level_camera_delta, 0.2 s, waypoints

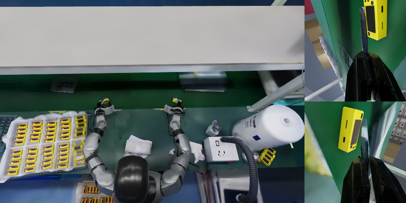R 205 963 426, 27 51 82, -1 -84 53, 8. L -342 960 413, -33 52 79, 3 84 -54, 4. Camera 1017, 2 91 41, 100 -2 0

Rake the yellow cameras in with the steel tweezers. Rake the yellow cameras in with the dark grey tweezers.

R496500492501498499492 L502500490500500499496
